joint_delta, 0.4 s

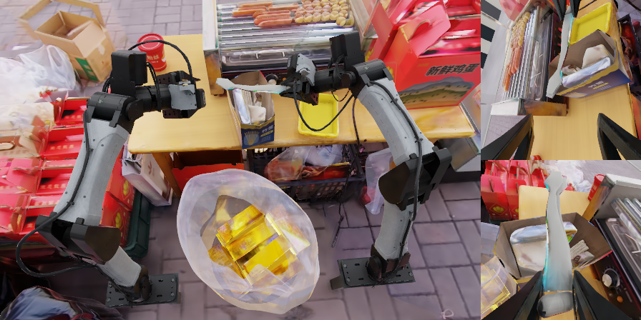R joints 14 116 124 -53 -45 -51, 462 -110 215, 31 81 -50, 95 -22 23, 30. L joints -17 99 113 -50 32 74, 416 130 273, 50 -71 -49, -72 -3 -69, 62. Camera -87 42 816, 48 -1 -88, -7 -100 -2

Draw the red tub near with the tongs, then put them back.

R509474449597493336470 L500500500500500500499
